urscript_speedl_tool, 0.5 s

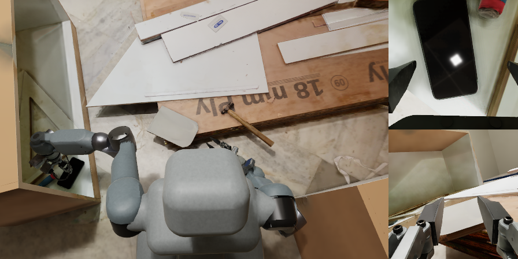R 80 1286 367, -80 -23 56, 51 25 82, 39. L -677 1326 236, -15 97 -18, -84 -3 54, 99. Camera 1367, 0 95 32, 100 0 0

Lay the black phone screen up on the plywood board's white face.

speedl(in_tool([0.001, 0.001, 0.000, 0.00, 0.00, 0.00]), a=5) # right
rq_move(154) # right
speedl(in_tool([0.014, -0.025, 0.015, 0.09, -0.04, -0.24]), a=5) # left
rq_move(0) # left
